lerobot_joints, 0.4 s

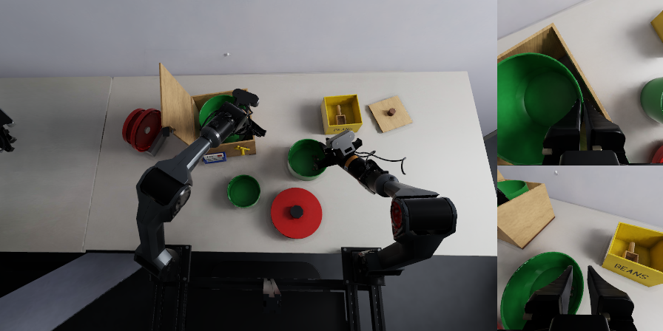R joints 2 101 -31 -45 -35 25, 372 -196 99, 70 43 -57, 50 -86 -4, 21. L joints -31 119 -92 9 44 -15, 427 67 128, 39 -11 -91, -37 -93 -5, 4. Camera -1 1 1031, 30 5 -95, 1 -100 -5
{"right_j1.pos": 2.5, "right_j2.pos": 100.7, "right_j3.pos": -31.0, "right_j4.pos": -44.9, "right_j5.pos": -34.6, "right_j6.pos": 24.8, "right_grip.pos": 21, "left_j1.pos": -31.2, "left_j2.pos": 118.9, "left_j3.pos": -91.6, "left_j4.pos": 9.5, "left_j5.pos": 44.3, "left_j6.pos": -15.5, "left_grip.pos": 4}

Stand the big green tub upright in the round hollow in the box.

{"right_j1.pos": 2.5, "right_j2.pos": 100.7, "right_j3.pos": -31.0, "right_j4.pos": -44.9, "right_j5.pos": -34.6, "right_j6.pos": 24.8, "right_grip.pos": 22, "left_j1.pos": -31.0, "left_j2.pos": 120.5, "left_j3.pos": -88.5, "left_j4.pos": 10.4, "left_j5.pos": 40.2, "left_j6.pos": -17.5, "left_grip.pos": 0}
